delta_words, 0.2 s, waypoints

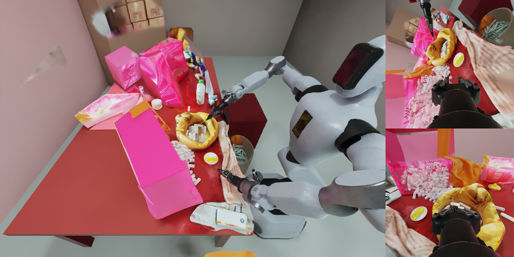R 109 763 877, -73 58 -36, -43 2 90, 1. L 160 808 471, -46 53 71, 59 78 -20, 29. Camera 948, 0 70 72, 100 0 0

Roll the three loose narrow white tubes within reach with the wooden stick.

R right 20 down 20 near 30 ccw 3 tipleft 1 close 1 L down 1 near 1 tipaway 0 open 1
